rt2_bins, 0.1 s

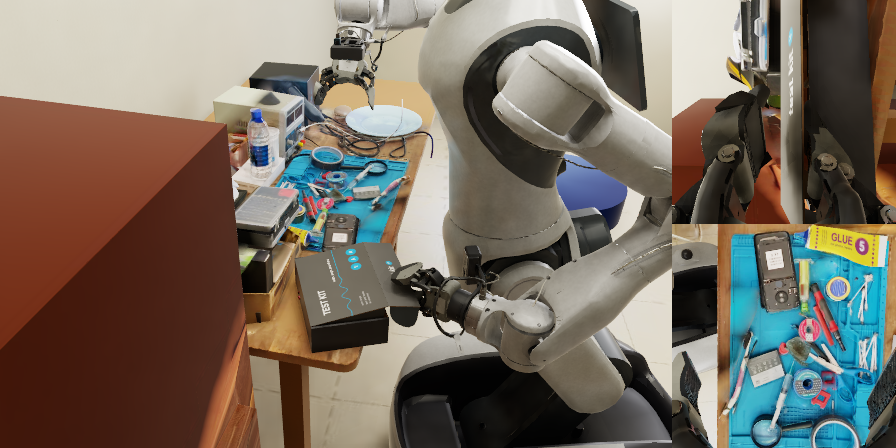R 255 -230 251, 18 62 -76, 96 -29 0, 121. L 177 171 80, 75 -67 -2, -4 -1 -100, 20. Camera 349 1063 786, -5 -84 -54, -100 6 0

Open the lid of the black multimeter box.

0 128 128 128 128 128 128 0 130 128 132 129 128 128 254
